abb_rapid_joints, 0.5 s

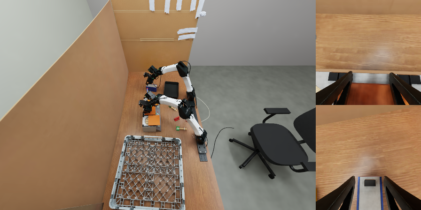R joints -22 118 89 -21 -8 -10, 507 -440 122, 63 -13 -76, -19 -98 1, 48. L joints -35 135 118 -41 -23 -30, 516 -29 127, 63 3 -78, 4 -100 -1, 61. Camera 379 622 1060, 0 -61 -79, -100 0 0
T_ROB_R: MoveAbsJ [-22.2,118.1,89.3,-21.3,-7.6,-9.7], vmax, fine, tool0;
T_ROB_R: g_MoveTo 48.2;
T_ROB_L: MoveAbsJ [-35.0,135.3,118.2,-40.8,-23.0,-29.8], vmax, fine, tool0;
T_ROB_L: g_MoveTo 60.7;

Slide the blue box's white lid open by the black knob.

T_ROB_R: MoveAbsJ [-22.2,119.7,85.3,-16.1,-7.2,-10.2], vmax, fine, tool0;
T_ROB_R: g_MoveTo 47.6;
T_ROB_L: MoveAbsJ [-34.9,136.9,116.3,-38.8,-21.8,-30.0], vmax, fine, tool0;
T_ROB_L: g_MoveTo 60.3;
